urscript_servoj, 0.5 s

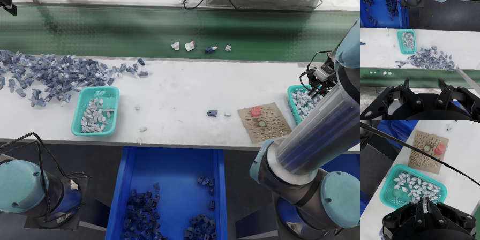R joints 57 -90 130 -130 -90 25, 409 -495 84, 0 0 -100, 85 52 0, 13. L joints 73 -127 112 -102 -81 -16, 368 455 425, 47 2 -88, -2 100 1, 88. Camera -118 -16 750, 51 3 -86, 4 -100 -1
servoj([0.9896, -1.5659, 2.2607, -2.2638, -1.5697, 0.4386]) # right
rq_move(217) # right
servoj([1.2789, -2.2113, 1.9609, -1.7875, -1.4211, -0.2716]) # left
rq_move(0) # left

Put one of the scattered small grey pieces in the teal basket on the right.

servoj([0.8975, -1.5971, 2.3017, -2.2750, -1.5696, 0.4612]) # right
rq_move(255) # right
